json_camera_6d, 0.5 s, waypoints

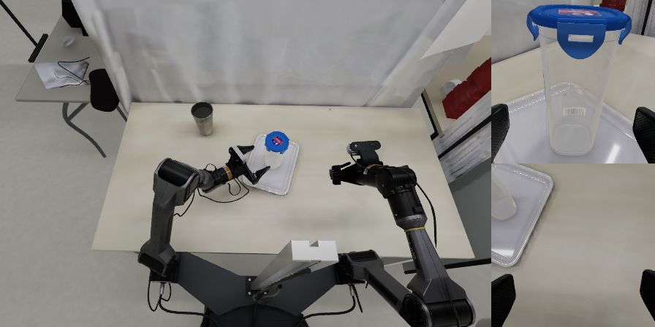R 315 23 782, -7 -6 100, 99 -8 7, 99. L 49 -19 975, 82 -39 42, 55 74 -38, 98. Camera 969, 1 -46 -89
{"right": {"position": [0.315, 0.023, 0.782], "rotation": [-0.078, -0.995, -0.061, 0.994, -0.082, 0.068], "gripper": 0.099}, "left": {"position": [0.049, -0.019, 0.975], "rotation": [0.163, -0.546, -0.822, 0.549, 0.742, -0.384], "gripper": 0.098}}

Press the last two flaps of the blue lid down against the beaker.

{"right": {"position": [0.315, 0.023, 0.783], "rotation": [-0.078, -0.995, -0.061, 0.994, -0.082, 0.068], "gripper": 0.099}, "left": {"position": [0.049, -0.017, 0.971], "rotation": [0.157, -0.546, -0.823, 0.541, 0.745, -0.391], "gripper": 0.099}}
